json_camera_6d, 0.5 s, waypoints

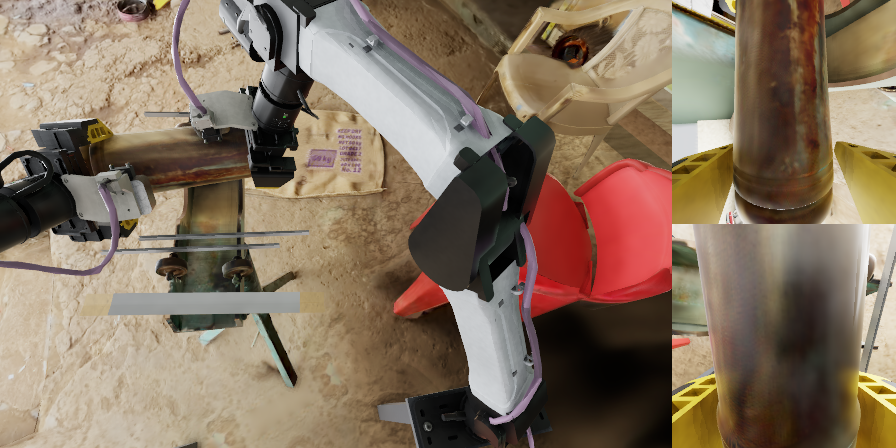R -120 -108 516, -43 40 81, -23 -92 33, 85. L -298 -70 458, 22 -45 87, 7 89 44, 93. Camera 1278, 8 -48 -88
{"right": {"position": [-0.120, -0.108, 0.516], "rotation": [-0.874, 0.050, -0.483, -0.234, -0.916, 0.327], "gripper": 0.085}, "left": {"position": [-0.298, -0.070, 0.458], "rotation": [0.973, 0.032, -0.228, 0.074, 0.894, 0.442], "gripper": 0.093}}

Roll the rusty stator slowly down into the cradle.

{"right": {"position": [-0.120, -0.108, 0.517], "rotation": [-0.874, 0.050, -0.483, -0.234, -0.916, 0.328], "gripper": 0.043}, "left": {"position": [-0.304, -0.051, 0.433], "rotation": [0.969, 0.035, -0.245, 0.070, 0.911, 0.408], "gripper": 0.094}}
